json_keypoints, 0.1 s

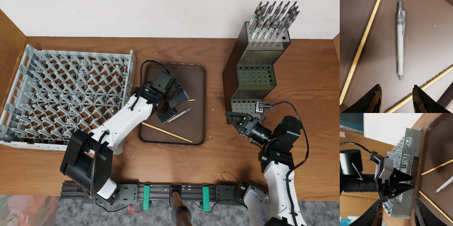R 263 -176 215, 59 79 -15, 15 -29 -94, 28. L 313 32 116, 17 -28 -95, -85 -52 0, 29. Camera 24 19 906, 34 1 -94, 2 -100 -1
{"right": {"points": [191.9, -270.7, 232.6, 259.5, -168.8, 237.6, 266.9, -182.9, 192.0]}, "left": {"points": [292.4, 65.5, 229.3, 291.7, 19.3, 115.9, 333.5, 45.1, 115.8]}}

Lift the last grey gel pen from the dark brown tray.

{"right": {"points": [191.9, -270.7, 232.6, 259.4, -168.7, 237.8, 266.9, -182.9, 191.8]}, "left": {"points": [308.4, 34.5, 207.7, 299.0, 3.8, 89.5, 340.9, 30.1, 89.7]}}
